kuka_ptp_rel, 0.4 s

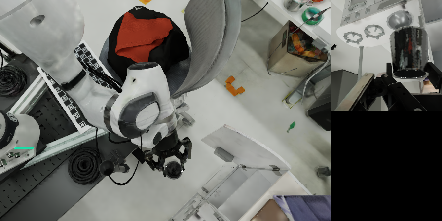R joints 16 36 -56 -138 -53 161 131, 422 315 268, 65 -28 -71, 40 92 0, 56. Camera 392 309 950, -18 16 -97, 66 75 0

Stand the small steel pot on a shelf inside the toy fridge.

PTP_REL {A1 -6.96, A2 5.80, A3 3.24, A4 7.00, A5 0.50, A6 3.61, A7 -2.54}
GRIP(15.7)
